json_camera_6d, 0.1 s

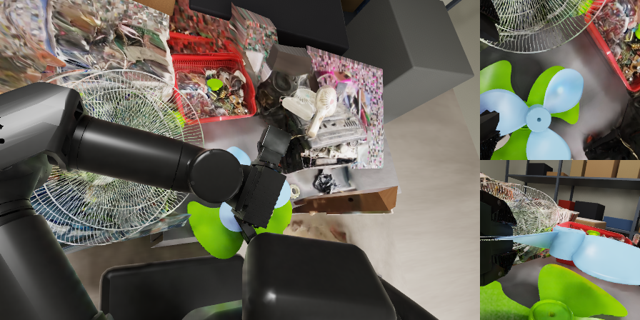R -3 162 808, -51 -81 28, -10 38 92, 4. L -20 57 695, -22 0 97, 89 41 20, 82. Camera 923, 35 -31 -88
{"right": {"position": [-0.003, 0.162, 0.808], "rotation": [0.852, -0.446, 0.273, -0.096, 0.380, 0.920], "gripper": 0.004}, "left": {"position": [-0.020, 0.057, 0.695], "rotation": [0.395, -0.914, 0.093, 0.891, 0.406, 0.205], "gripper": 0.082}}

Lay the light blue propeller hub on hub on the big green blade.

{"right": {"position": [-0.003, 0.161, 0.807], "rotation": [0.853, -0.445, 0.274, -0.098, 0.378, 0.921], "gripper": 0.000}, "left": {"position": [-0.016, 0.058, 0.703], "rotation": [0.395, -0.914, 0.095, 0.891, 0.406, 0.204], "gripper": 0.082}}
